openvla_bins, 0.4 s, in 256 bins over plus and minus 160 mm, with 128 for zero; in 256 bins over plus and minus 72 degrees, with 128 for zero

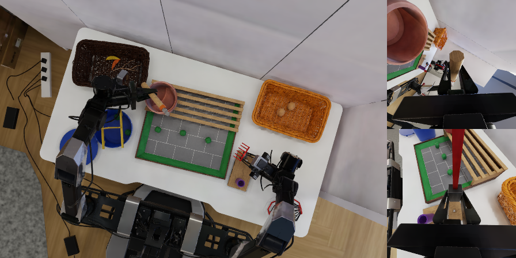R 200 109 1281, -72 -44 53, 57 -82 8, 25. L -143 -127 1154, 94 -16 29, 17 -50 -85, 19. Camera 1415, 0 -4 -100

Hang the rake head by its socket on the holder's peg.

137 146 162 141 116 112 0 128 128 128 128 128 128 1
